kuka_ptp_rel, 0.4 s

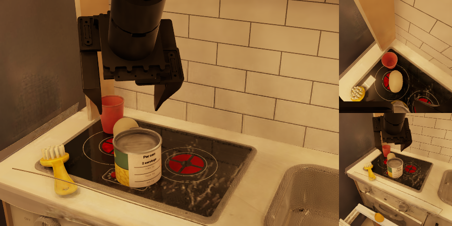R joints -1 94 75 -40 -26 -33, 379 43 89, 47 43 -77, 63 -77 -4, 74. Camera -80 -247 345, 80 40 -44, 45 -90 0

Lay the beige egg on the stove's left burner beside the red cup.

PTP_REL {A1 0.09, A2 -0.16, A3 -0.14, A4 0.22, A5 0.10, A6 0.15}
GRIP(73.7)
